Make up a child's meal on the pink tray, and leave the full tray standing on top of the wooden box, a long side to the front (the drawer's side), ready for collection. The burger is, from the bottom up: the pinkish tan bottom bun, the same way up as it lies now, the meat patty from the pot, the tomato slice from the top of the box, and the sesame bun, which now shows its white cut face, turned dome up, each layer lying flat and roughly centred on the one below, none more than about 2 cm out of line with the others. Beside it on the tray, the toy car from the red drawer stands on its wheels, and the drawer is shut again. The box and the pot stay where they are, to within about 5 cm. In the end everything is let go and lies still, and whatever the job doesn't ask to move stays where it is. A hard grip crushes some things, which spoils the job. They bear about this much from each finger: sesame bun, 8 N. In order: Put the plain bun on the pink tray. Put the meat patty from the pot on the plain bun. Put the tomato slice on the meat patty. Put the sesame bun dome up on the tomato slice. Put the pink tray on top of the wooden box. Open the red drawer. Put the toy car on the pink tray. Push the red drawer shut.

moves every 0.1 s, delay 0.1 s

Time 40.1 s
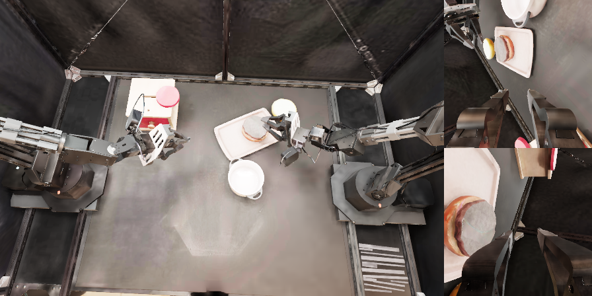C568 R530690349415533542472406518028 L471680327566561544445579473025

R459484518501493508500
R469487515501495506500
R468489515501495505500
R463489516501494506500
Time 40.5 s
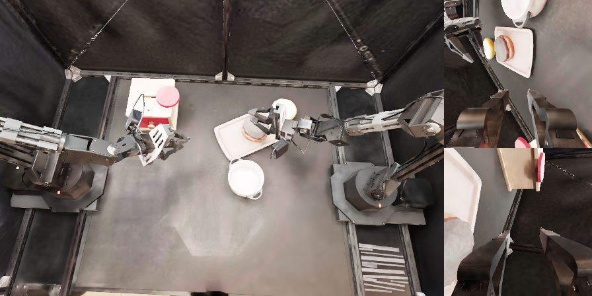C568 R520686352411527535476404514033 L471680327566561544445579473025

R458489518501493506500
R468490515500495505500
R468492515501494505500
R463494517501493505500
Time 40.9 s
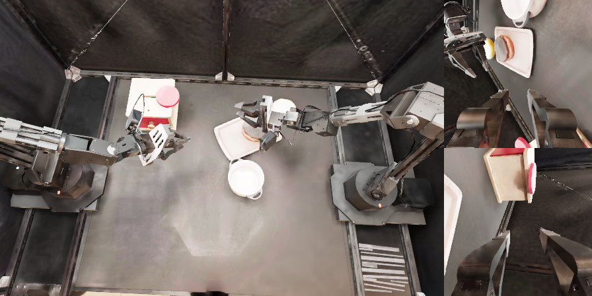C568 R508684356407523528480403512033 L471680327566561544445579473025

R458494519501492506500
R468493515501494505500
R468495515502494504505
R463497516502493505505
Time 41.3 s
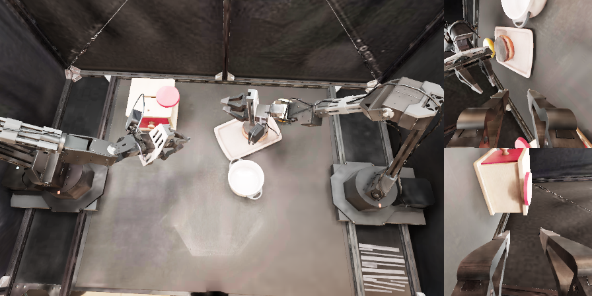C568 R496685361404519519482402509034 L471680327566561544445579473025

R460498518502493505500
R468496515502494504500
R472495514502495504500
R475495514502496504500
